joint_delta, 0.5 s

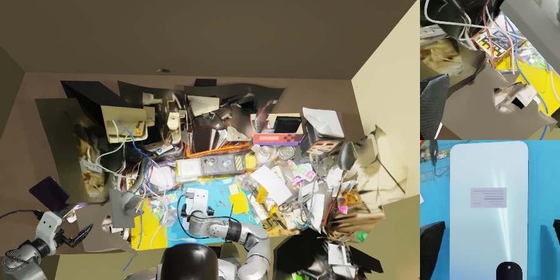R joints -44 -17 62 -16 102 7 -90, 242 13 38, 48 7 -87, -8 -99 -12, 81. L joints 56 70 89 -4 -48 42 -82, 161 346 257, 70 -41 -59, -49 -87 3, 82. Camera 63 -18 1055, 41 -1 -91, 2 -100 2

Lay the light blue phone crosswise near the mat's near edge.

R508501499494494498500501
